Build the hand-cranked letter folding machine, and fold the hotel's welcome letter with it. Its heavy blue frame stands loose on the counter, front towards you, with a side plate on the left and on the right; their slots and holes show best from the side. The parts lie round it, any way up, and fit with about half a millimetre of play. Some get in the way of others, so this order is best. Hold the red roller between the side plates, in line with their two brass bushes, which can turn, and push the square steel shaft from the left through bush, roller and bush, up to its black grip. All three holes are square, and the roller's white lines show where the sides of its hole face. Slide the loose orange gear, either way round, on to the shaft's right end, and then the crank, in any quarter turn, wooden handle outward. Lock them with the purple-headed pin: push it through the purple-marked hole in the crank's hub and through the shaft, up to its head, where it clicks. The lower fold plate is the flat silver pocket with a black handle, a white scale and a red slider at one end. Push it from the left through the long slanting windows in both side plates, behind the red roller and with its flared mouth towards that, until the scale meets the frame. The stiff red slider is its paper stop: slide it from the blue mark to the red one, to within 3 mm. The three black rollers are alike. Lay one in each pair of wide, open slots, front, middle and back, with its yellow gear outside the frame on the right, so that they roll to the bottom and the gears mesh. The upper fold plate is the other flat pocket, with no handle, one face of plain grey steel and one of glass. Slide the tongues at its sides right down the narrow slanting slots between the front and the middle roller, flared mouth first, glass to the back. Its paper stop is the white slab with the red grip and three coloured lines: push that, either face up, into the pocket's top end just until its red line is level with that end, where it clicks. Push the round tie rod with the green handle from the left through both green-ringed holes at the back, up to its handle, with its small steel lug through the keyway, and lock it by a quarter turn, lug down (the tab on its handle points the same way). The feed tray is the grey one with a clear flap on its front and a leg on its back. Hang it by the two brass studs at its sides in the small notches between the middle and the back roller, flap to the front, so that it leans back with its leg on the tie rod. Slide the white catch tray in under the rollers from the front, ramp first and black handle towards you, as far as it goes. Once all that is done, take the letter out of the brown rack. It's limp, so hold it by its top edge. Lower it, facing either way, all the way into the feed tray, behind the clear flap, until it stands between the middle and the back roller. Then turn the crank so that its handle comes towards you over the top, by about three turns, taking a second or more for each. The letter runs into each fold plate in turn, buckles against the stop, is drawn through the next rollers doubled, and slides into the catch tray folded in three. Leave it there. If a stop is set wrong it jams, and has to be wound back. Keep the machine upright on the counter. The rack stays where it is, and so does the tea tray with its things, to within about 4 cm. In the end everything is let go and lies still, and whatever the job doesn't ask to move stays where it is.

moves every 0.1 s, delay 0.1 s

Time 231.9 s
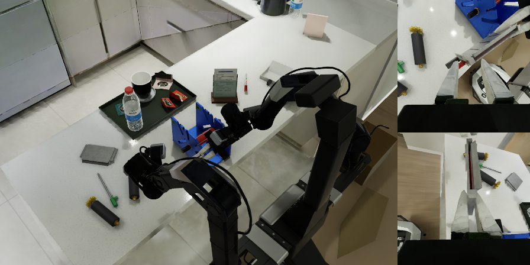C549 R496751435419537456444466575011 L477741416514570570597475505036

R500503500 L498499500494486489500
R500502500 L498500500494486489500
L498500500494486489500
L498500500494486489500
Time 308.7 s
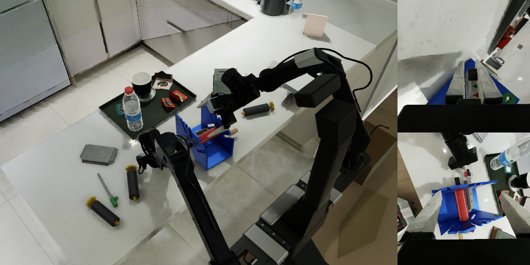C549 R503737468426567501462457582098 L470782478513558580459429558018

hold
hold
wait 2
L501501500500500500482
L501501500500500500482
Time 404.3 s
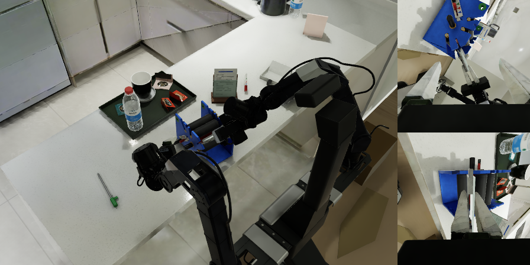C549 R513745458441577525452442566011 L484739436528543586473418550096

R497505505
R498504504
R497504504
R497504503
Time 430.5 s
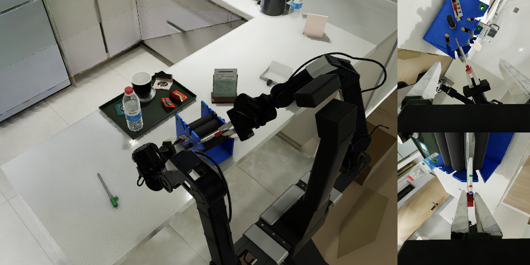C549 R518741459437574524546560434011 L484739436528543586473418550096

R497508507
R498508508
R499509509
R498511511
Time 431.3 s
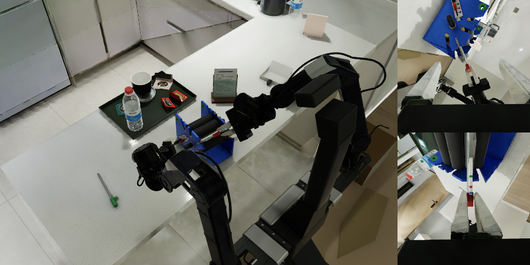C549 R517742459435573521546560435011 L484739436528543586473418550096

R498514512501503498490
R498514512501503498490
R498514512501503498490
R498514512502503498490
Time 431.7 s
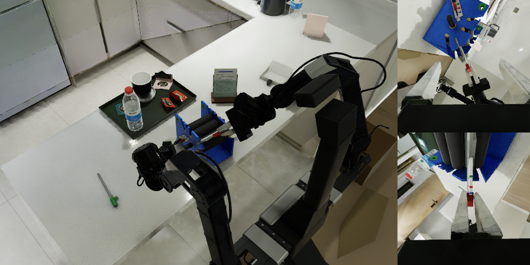C549 R517742459435573521546560435011 L484739436528543586473418550096

R498514512502503498490
R498514512501503497490
R498514512501503497490
R498514512502503497490
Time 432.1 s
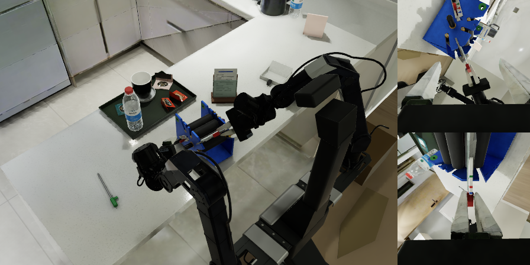C549 R517742459435573521546560434011 L484739436528543586473418550096

R499514512502503497490
R499515512502503497490
R498514512502503497490
R498514512502504498490
R498515513502504497490
R497516513502503498490
R497517514502503497490
R497518515502503497490
R497519515502503497490
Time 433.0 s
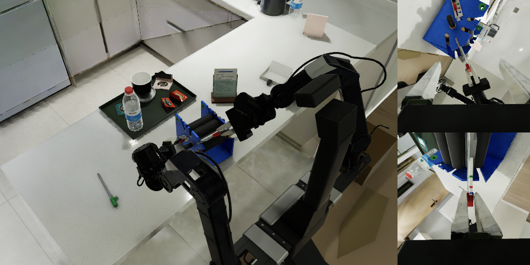C549 R517742459435573521547560435011 L484739436528543586473418550096

R496519516502504498490
R496520516502504498490
R495521517502504497490
R495522518502504497490
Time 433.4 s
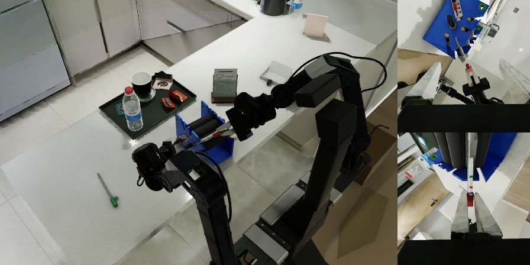C549 R517742459434572520546560435011 L484739436528543586473418550096

R495523518502504497490
R495524519502504496490
R496525519502504496490
R496526520503504496490
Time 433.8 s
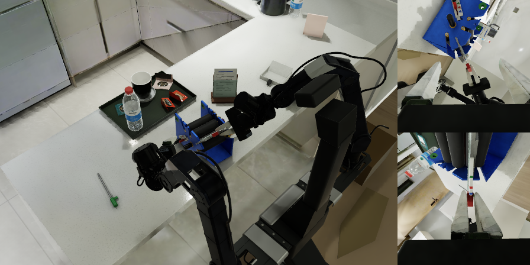C549 R516742460433572519546560435011 L484739436528543586473418550096

R496527520503505496490
R497527520503505495490
R498527520503505495490
R498527520503505495490
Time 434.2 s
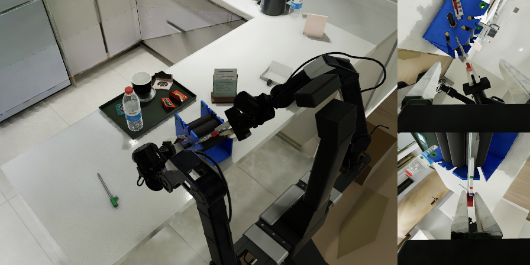C549 R515742460433571519546561435011 L484739436528543586473418550096

R499527520503505495490
R499527520503505495490
R500500500500500500490
R500500500
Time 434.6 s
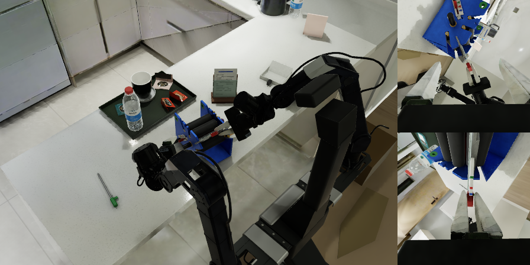C549 R515742460432571519546561435011 L484739436528543586473418550096

R501499500
hold
hold
R501501501501501499490
R501503501
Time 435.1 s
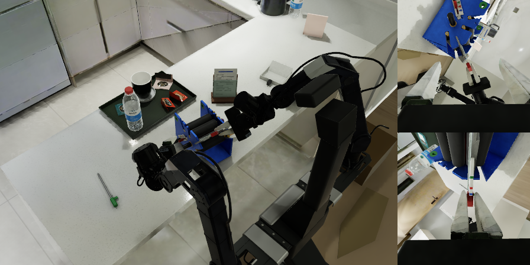C549 R515742460432571519546561436011 L484739436528543586473418550096

R500502502
R500503503
R500505504500501498490
R499505504
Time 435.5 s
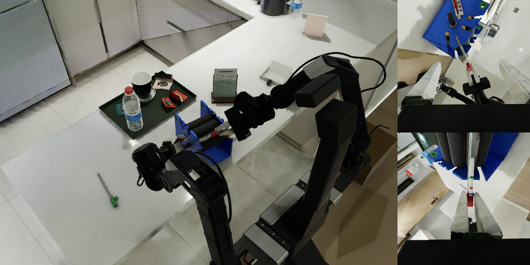C549 R515742460432571519546561436011 L484739436528543586473418550096

R499507505501502499490
R499508506
R498509506
R498510507501502498490
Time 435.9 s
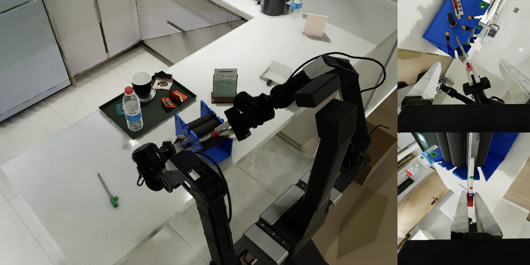C549 R515742460433571520546561436011 L484739436528543586473418550096

R498511508501502498490
R498512509501503498490
R498513509501503498490
R497514510501503497490
R497515511502503497490
R497516511502503497490
R497517512502503497490
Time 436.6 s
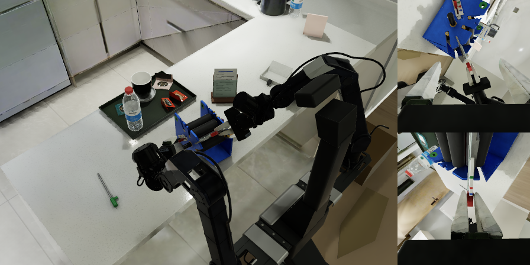C549 R515742460433572520546561435011 L484739436528543586473418550096

R496518513502503497490
R496520513502503497490
R496521514502504497490
R495522515502504497490
R495522515502504497490
R495523516502504496490
R495524517502504496490
R495526518503504496490
R495527518503505496490
R495527519503505496490
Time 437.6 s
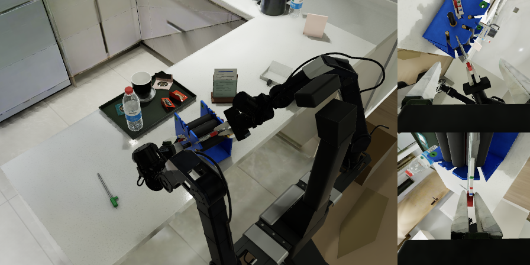C549 R514742460433571520546561435011 L484739436528543586473418550096

R500500500500500500490
R500500500500500500490
R500499500
hold
R500500500
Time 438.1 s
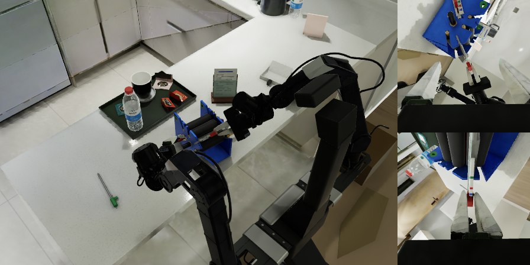C549 R514742460433571520546561435011 L484739436528543586473418550096

R500502501
R500503502
R499504503
R499505503501501499490
R499505504
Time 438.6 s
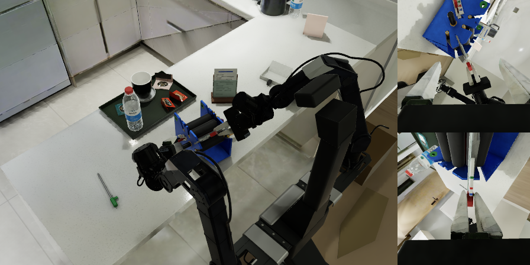C549 R514742460433571520546561435011 L484739436528543586473418550096

R499507505
R498508506
R498509506
R498510507
R497511508501502499490
R497512508501502498490
R497513509501502498490
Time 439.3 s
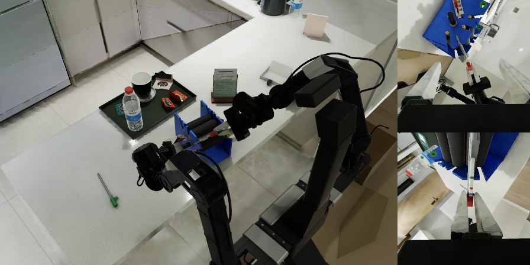C549 R514742460433571520546561435011 L484739436528543586473418550096

R497514510501503498490
R496515511501503498490
R496516511502503498490
R496517512502503497490
R496518513502503497490
R495519513502503497490
R495521514502503497490
R495522515502504497490
R495523515502504497490
R494524516502504497490
R494524517502504497490
R495525518502504496490
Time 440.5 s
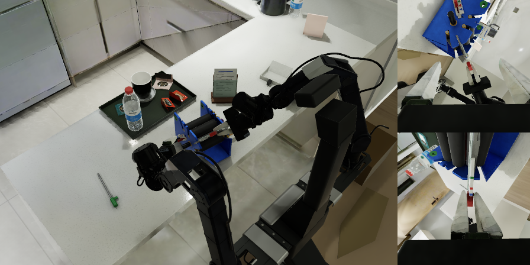C549 R514742460432571520545561435011 L484739436528543586473418550096

R495526518502504496490
R495527519503504496490
R495528520503505496490
R496529520503505495490
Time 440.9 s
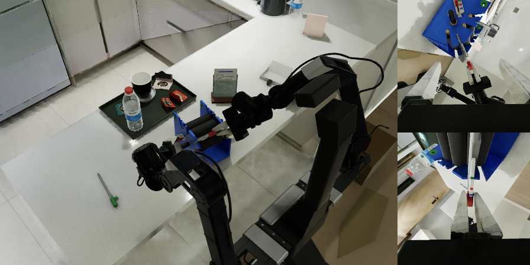C549 R513742460432570519545562435011 L484739436528543586473418550096

R500500500500500500490
R500500500500500500490
R501499500
hold
R500499500500500500514
R500500500500500500512
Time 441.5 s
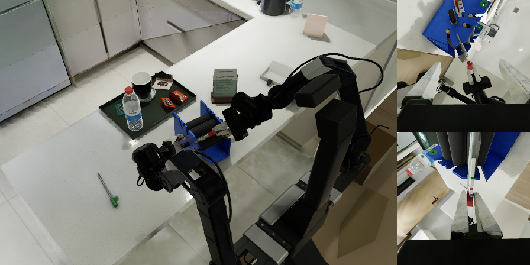C549 R513742460432570520545562435012 L484739436528543586473418550096

R501501500500500499508
R501501497
R500501497
R500501497
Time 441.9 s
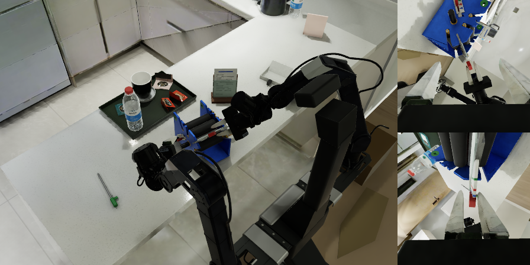C549 R513741461432570521544562435022 L484739436528543586473418550096

R509492495
R518483493
R522476492
R522474492
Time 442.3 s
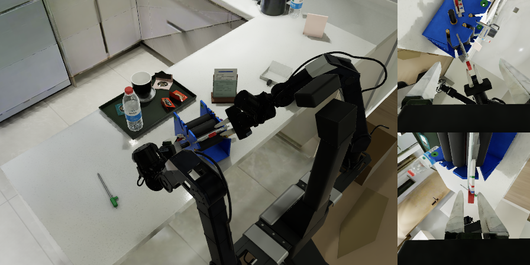C549 R518737459432571520545562435022 L484739436528543586473418550096

R514486494
R506496497
R502501499
R501503499
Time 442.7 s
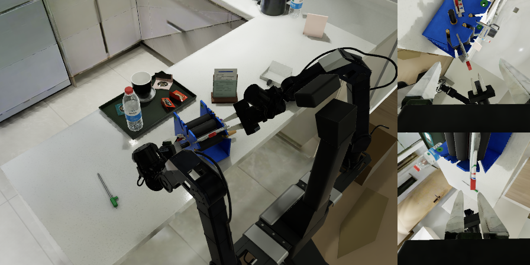C549 R521732458431570520544562435022 L484739436528543586473418550096

R501503499
R501503499
R501502499
hold
hold
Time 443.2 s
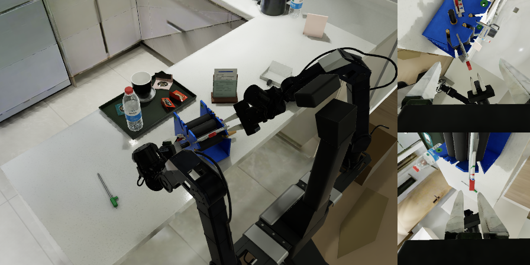C549 R521732458432570520545562435022 L484739436528543586473418550096

hold
hold
R511498510503498499540 L504499502501503504460
R522496520506496498540 L507499504502505509460
R527492527506496498540 L510498505502507510460
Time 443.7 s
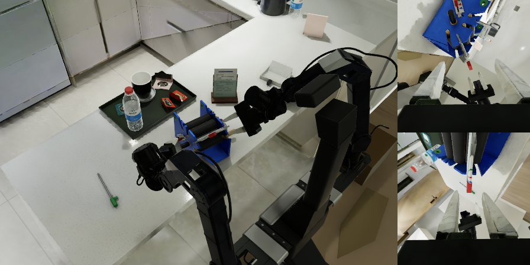C549 R526734460434572521550563441056 L485739437528543586479416549062

R527488529506496499540 L511498505502507510477
R527490528506496499529 L510497506502507510490
R527493527506496498512 L510498506502507510500
R527492527506496498500 L509498506501507510500
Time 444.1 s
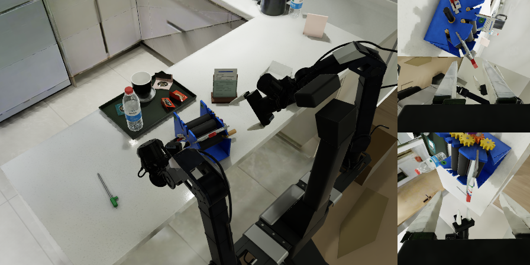C549 R535731469435572523556566449097 L488738438530545584494413548040

R528492528506496498500 L510498505501508510500
R528492528506496498500 L510497505502508510500
R528493528506496498500 L510497505502507510500
R528493528507496498500 L510497505502507511500
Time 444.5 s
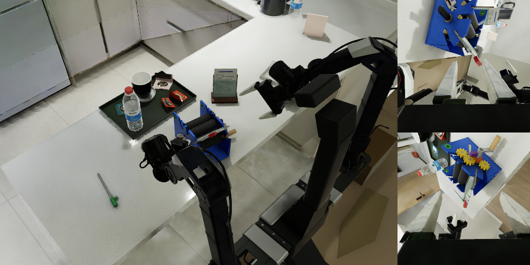C549 R545729479435573524562568461097 L491738440531547582512412546040

R528493527507497498500 L510497505502507510500
R518494517503499499500 L512497506502508512500
R507497507 L513498507502510515500
R501498502 L515496508503511515500
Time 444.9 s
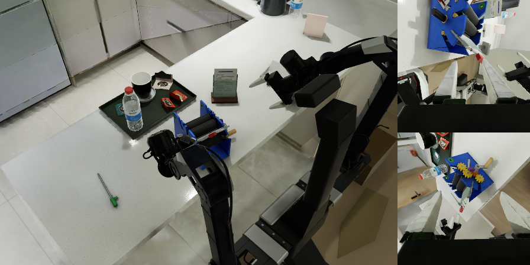C549 R553727487436572527565569468097 L495738442531551580532415542040

L514496508503511514500
L514497508503511515500
L514497508503511515500
L515497507502511515500
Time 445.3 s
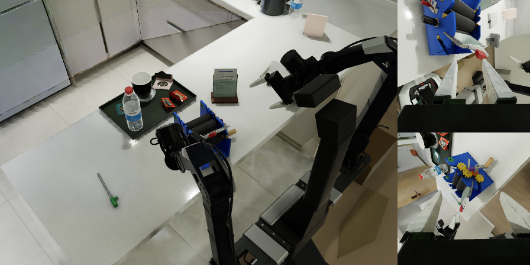C549 R553727487436572526565569468097 L500737445532555577558424530040

L515497507502510515500
L514497507502510513500
L513497506502509511500
L509498505502507509500
